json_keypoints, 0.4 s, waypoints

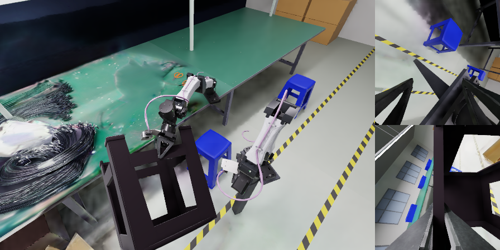R 485 250 266, 51 84 -19, 34 -40 -85, 12. L 124 307 45, -15 -53 -83, -50 -69 53, 89. Camera 520 689 895, -23 -65 -73, -94 34 -1
{"right": {"points": [424.3, 149.0, 289.3, 479.7, 256.2, 279.8, 490.6, 243.5, 252.7]}, "left": {"points": [141.9, 370.8, 144.8, 96.9, 269.3, 73.7, 151.1, 344.2, 16.1]}}

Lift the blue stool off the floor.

{"right": {"points": [415.4, 121.2, 372.3, 479.3, 223.2, 370.4, 488.2, 215.4, 354.3]}, "left": {"points": [148.5, 364.7, 123.7, 102.3, 263.5, 52.8, 150.0, 342.4, -6.4]}}
